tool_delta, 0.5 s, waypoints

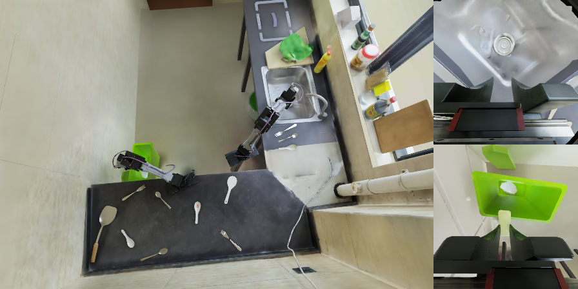R -647 1863 310, -33 95 -2, -8 0 100, 20. L 495 1588 739, 38 78 51, 80 0 -60, 44. Camera 1632, 0 97 26, 100 0 0

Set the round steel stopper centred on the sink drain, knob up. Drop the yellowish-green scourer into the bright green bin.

R485518567498497507498 L500500500500500500501
